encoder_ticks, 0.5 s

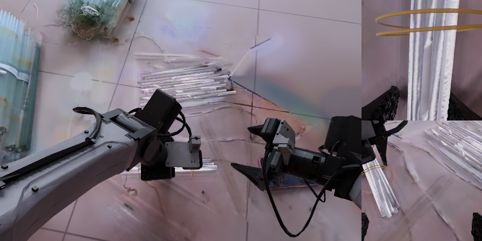R joints -21 82 35 -25 -61 -70, 279 -167 90, 45 76 -47, 86 -51 -1, 94. L joints -33 103 59 -36 11 55, 266 8 14, 3 -26 -97, -100 -1 -3, 42. Camera 122 -7 581, 42 -3 -91, -3 -100 2
1813,2986,2445,1762,1357,1252,94,1676,3223,2721,1640,2177,2679,42

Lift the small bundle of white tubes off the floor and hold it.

1813,2986,2445,1762,1357,1252,94,1678,3216,2718,1620,2189,2681,2
